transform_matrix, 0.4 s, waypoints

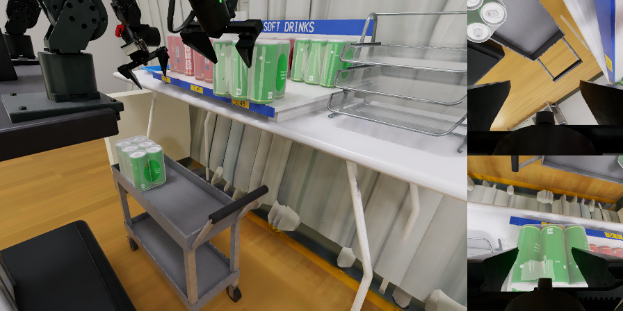R 297 -246 144, 58 14 -80, -22 98 1, 86. L 295 125 51, -4 -69 -73, 75 -50 43, 86. Camera -86 -667 205, 61 65 -45, 73 -68 2
right matrix: -0.785 -0.221 0.579 0.297 -0.171 0.975 0.141 -0.246 -0.596 0.012 -0.803 0.144; gripper: 0.086
left matrix: 0.656 0.754 -0.038 0.295 0.530 -0.496 -0.687 0.125 -0.537 0.431 -0.726 0.051; gripper: 0.086

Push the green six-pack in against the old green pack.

right matrix: -0.674 -0.128 0.728 0.301 -0.115 0.991 0.067 -0.228 -0.730 -0.038 -0.683 0.126
left matrix: 0.553 0.833 -0.036 0.282 0.600 -0.428 -0.676 0.153 -0.578 0.352 -0.736 0.019
